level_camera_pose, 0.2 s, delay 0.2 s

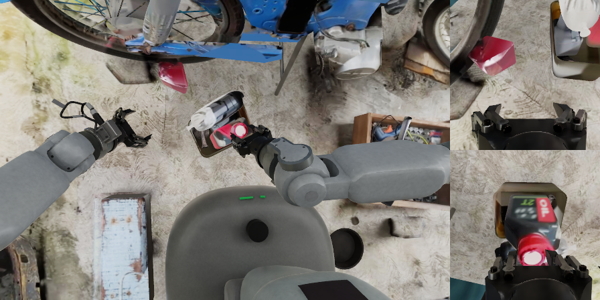R 135 701 90, -21 89 40, -88 0 -47, 44. L -151 844 127, 36 86 37, 58 11 -81, 86. Camera 1021, 13 99 5, 99 -13 0
R534675273479589540412500453044 L462711282536586537558511419086

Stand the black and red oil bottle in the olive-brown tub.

R535681271480590539412500453000 L462711282536586537558511419087
